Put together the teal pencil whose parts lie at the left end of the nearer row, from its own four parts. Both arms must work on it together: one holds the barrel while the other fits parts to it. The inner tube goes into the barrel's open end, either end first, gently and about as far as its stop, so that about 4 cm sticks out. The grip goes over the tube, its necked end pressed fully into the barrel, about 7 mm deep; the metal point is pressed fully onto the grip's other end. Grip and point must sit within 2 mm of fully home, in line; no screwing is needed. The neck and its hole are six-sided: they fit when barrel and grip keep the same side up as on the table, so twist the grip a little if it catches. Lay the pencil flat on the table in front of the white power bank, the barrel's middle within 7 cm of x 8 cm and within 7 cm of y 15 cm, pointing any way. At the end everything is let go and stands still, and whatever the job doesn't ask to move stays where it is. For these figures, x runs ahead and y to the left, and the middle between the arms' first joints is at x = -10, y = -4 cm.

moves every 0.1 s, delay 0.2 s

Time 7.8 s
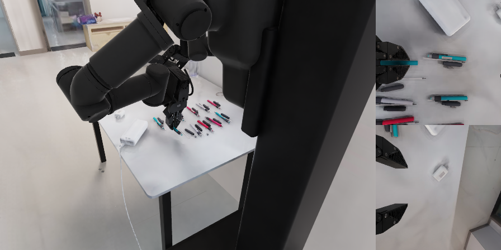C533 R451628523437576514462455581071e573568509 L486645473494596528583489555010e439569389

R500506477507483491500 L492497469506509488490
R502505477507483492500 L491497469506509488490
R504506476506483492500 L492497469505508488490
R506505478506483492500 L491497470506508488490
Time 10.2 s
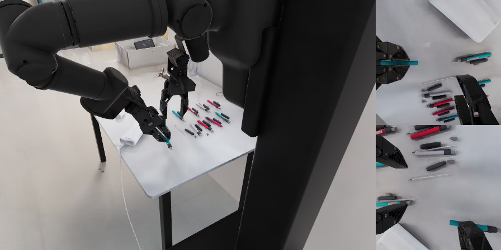C533 R486641485494600499410494457071e563542520 L482642449537583541582450527010e429533366

R509501499501495498500e504506500
R508501497501495498500e505508500
R507501495500496498500
R506500495500496499500
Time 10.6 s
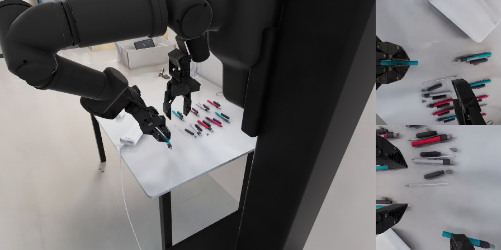C533 R490642485498600500413498450071e564542521 L482642449537583541582450527010e429533366

R506500496500496499500
R504500498
hold
hold
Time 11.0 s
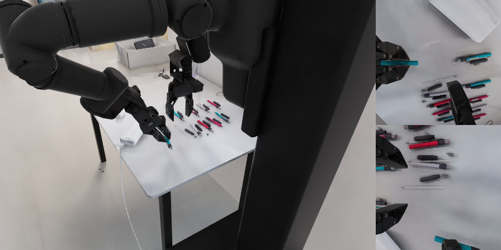C533 R492642483500600499416499446071e564543521 L482642449537583541582450527010e429533366

hold
R500505501501499500460
R499511503500500500460
R499516503500501500463
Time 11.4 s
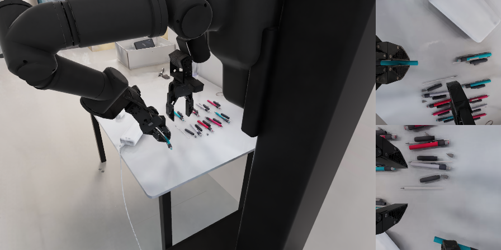C533 R492642484500600500416500446062e564543520 L482642449537583541582450527010e429533366

R499517502500501500481
R499515500500500500491e501515494
R499509499e502514496
R499507497
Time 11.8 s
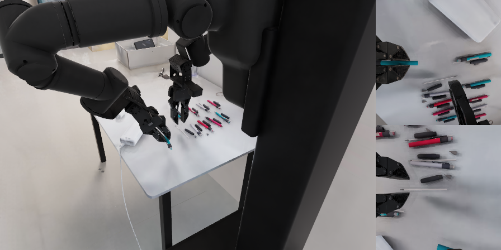C533 R492647486500600501415500447027e564545519 L482642449537583541582450527010e429533366

R499507499
R499508499
R500508497
R500508498e502512495
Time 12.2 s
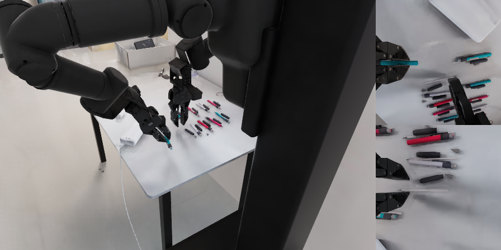C533 R492651486500600501415500447025e564549518 L482642449537583541582450527010e429533366

R500508498e502513495
R499505497
R499502498
R500502499
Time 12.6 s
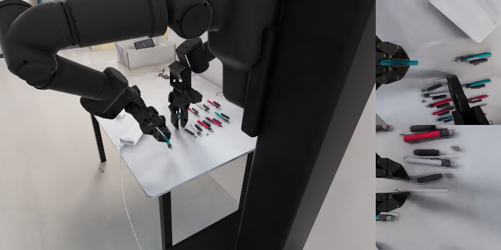C533 R492653486500600501416500446025e565551517 L482642449537583541582450527010e429533366

R500502499
R500502498
R500502498
R500502499
R500502499
R500502498
R500502498
R500502498
R500502499
R500502499
R500502498
R500501498499500500476
R500500498499500500476
R500500498499500500484
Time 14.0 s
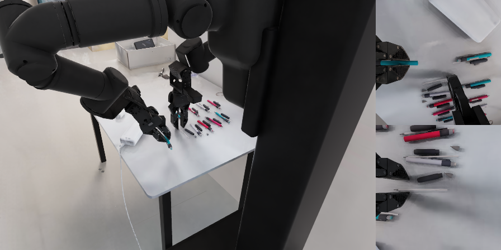C533 R492653486500600501416500446021e565552517 L482642449537583541582450527010e429533366

R500499498
hold
hold
R499490499
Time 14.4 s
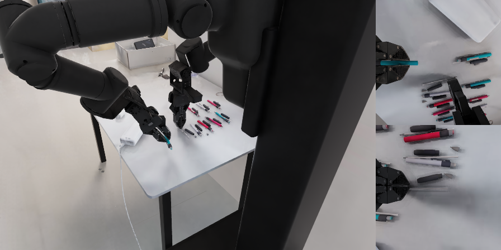C533 R492653486500600500416500446002e565551517 L482642449537583541582450527010e429533366

R498481499500501501499
R487479501497504507499e514501505
R480483500494506512499e520506505
R479490500493507514499
R478493499493507514499
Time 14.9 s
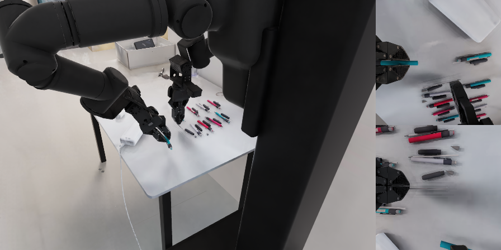C533 R489647486494600498414493449002e568551519 L482642449537583541582450527010e429533366

R479494500493508514499
R479494500493508514499
R482496500494507512499
R484496500495506510499
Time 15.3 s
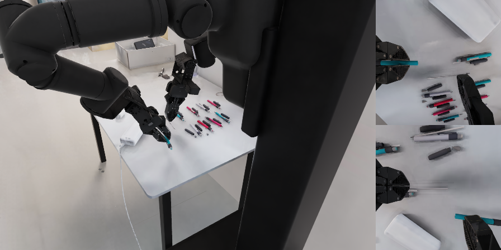C533 R480644486473596489413471460002e575554520 L482642449537583541582450527010e429533366

R487497499496504509499
R493498499498502505499
R498499496498502502499
R497498493498502503499
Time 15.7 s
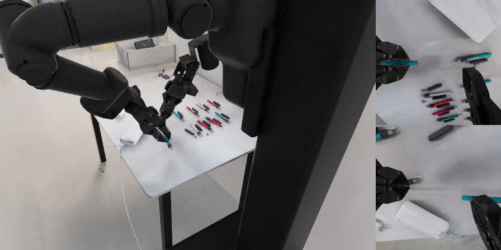C533 R474642486459590486416457468002e580557519 L482642449537583541582450527010e429533366

R497498492498501503499
R498499492499501503499
R497498493499502504499
R498499491498502503499
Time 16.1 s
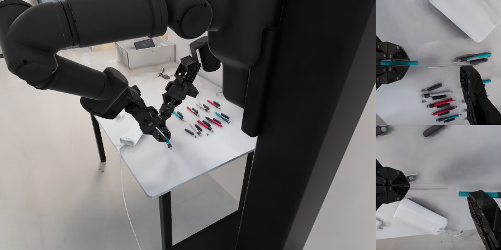C533 R473642484456588485417453471002e581558519 L482642449537583541582450527010e429533366

R499499495
R499499498
hold
hold
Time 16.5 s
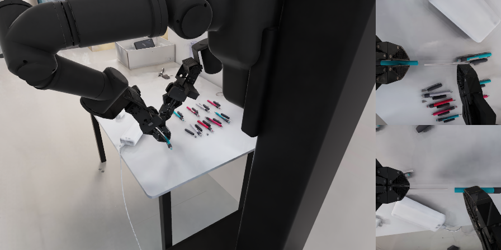C533 R472642481453587484417450473002e582560518 L482642449537583541582450527010e429533366

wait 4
R500500498
R501501495
R502501494
R502501493
R503502494
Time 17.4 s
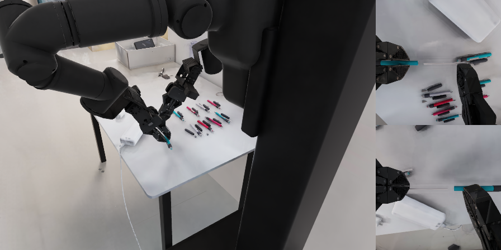C533 R472641481452586485418449474002e582560518 L482642449537583541582450527010e429533366

R503502494
R503502495
R503502496
R503502496
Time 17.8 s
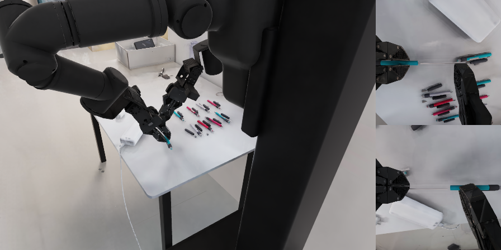C533 R472641479452586484418449474002e583561517 L482642449537583541582450527010e429533366

R503502496
R503502496
R503502496
R503502496
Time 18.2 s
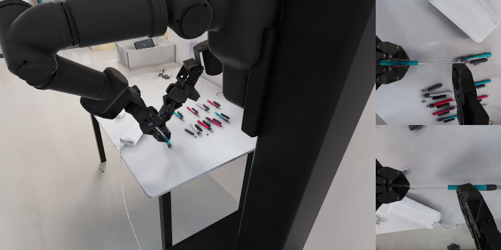C533 R473641478452586485418449474002e583561517 L482642449537583541582450527010e429533366

R503502496
R503502496
R503503496
R502502497
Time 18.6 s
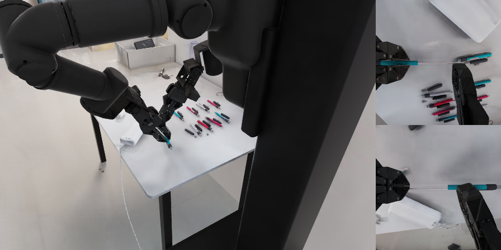C533 R473641478452586485418449474002e583561517 L482642449537583541582450527010e429533366

R502502497
R501501498
R501501498
R501501498
R501501498
R501501498
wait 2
R499500502
R498500505
R497499507
R495498513 L501501497
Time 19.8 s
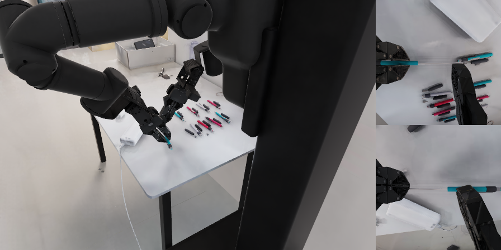C533 R474642477453587484418450473002e583561517 L483642450537583541582450527010e429533366

R494498515 L501501497
R494498517 L501501497
R494497518 L501501498
R495497515 L501501498
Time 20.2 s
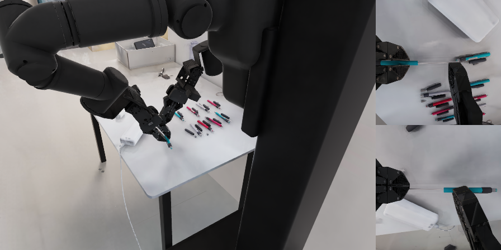C533 R473642477453587482418450473002e582561517 L482642450537583542582450527010e429533366

R496497512
R496497510
R496497510
R496497510
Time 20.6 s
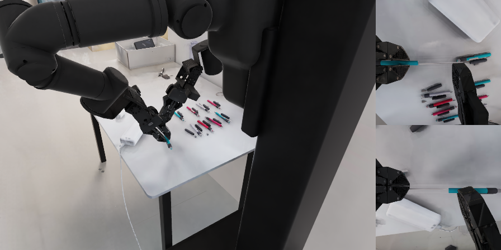C533 R473642479453587483418450473002e582561517 L482642449537583541583450527010e429533366

R496497510
R496497508
R497497506
R498498503
R499499502
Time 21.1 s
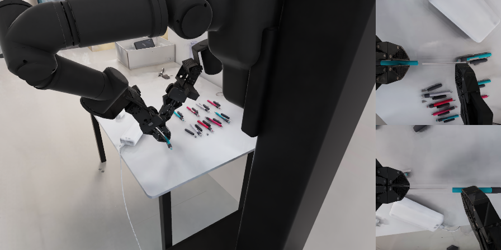C533 R472642480453587484418450473002e582560518 L482642449537583541582450527010e429533366

hold
hold
R500499498
R500499496
R502499494
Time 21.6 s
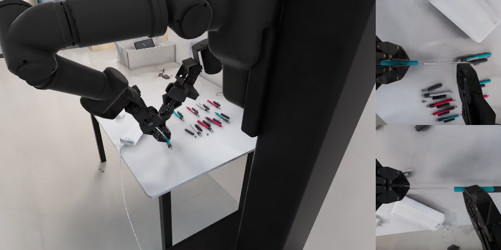C533 R472642481452587484418450474002e582560518 L482642449537583541582450527010e429533366

R503501493
R503502493
R503502493
R504502493
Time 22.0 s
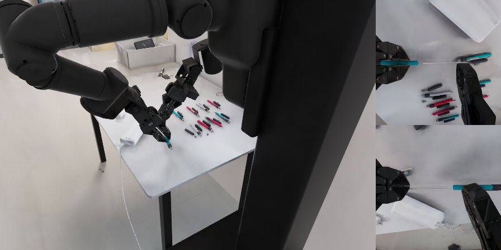C533 R472641480452586485418449474002e582560518 L482642449537583541582450527010e429533366

R504502493
R504502493
R503502494
R504503494
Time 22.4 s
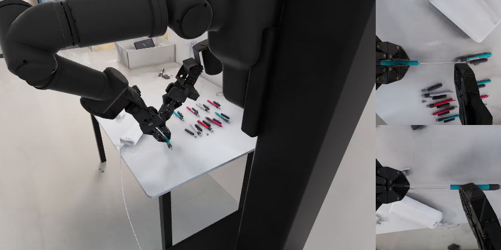C533 R472641479452586485418449474002e583561517 L482642449537583541582450527010e429533366

R503502494
R503502494
R503502496
R503502496
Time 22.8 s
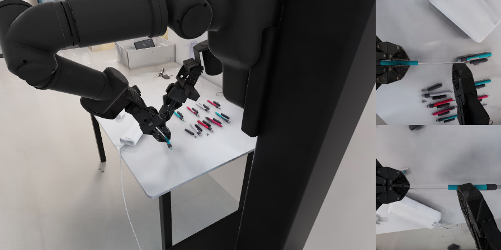C533 R472641478452586485418449474002e583561517 L482642449537583541582450527010e429533366

R503502496
R502502497
R502502497
R501501498
R501501498
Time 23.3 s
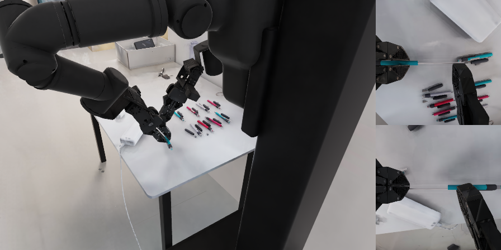C533 R473641477452586485418450474002e583561517 L483642449537584541582450527010e429533366

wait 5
R499500502
R499500505
R497499508
R495498511
R494497512
R494497513
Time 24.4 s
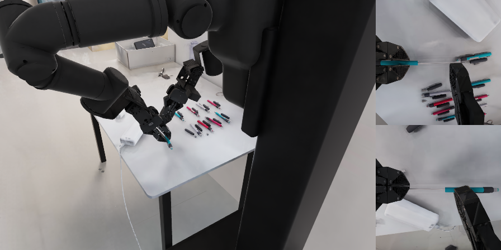C533 R474642477453587483418450473002e583561517 L483642450537583541582450527010e429533366

R494497514
R494497512
R494495508
R494495507
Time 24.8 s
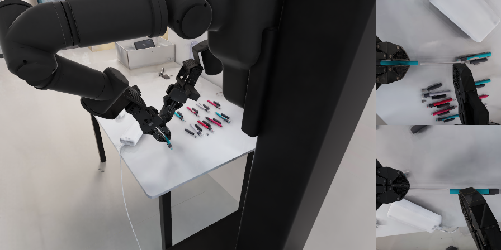C533 R473643479454587483417451473002e582560518 L483642449537583541582450527010e429533366

R494495506
R494495506
R494495506
R496496505
R498498503
